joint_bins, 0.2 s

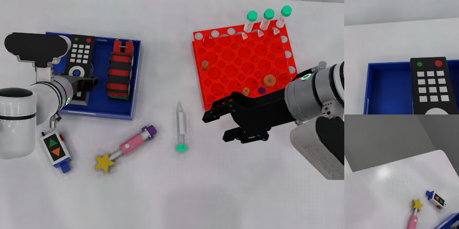R joints 105 62 -41 79 38 56 -183, 340 -46 266, -4 66 -75, 48 67 56, 43. L joints -74 -76 9 -76 -51 21 88, 486 225 82, 49 -5 -87, -11 -99 0, 51. Camera 172 31 932, 27 0 -96, 0 -100 0

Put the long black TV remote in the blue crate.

128 128 128 128 128 128 128 179 134 120 127 138 134 126 127 39
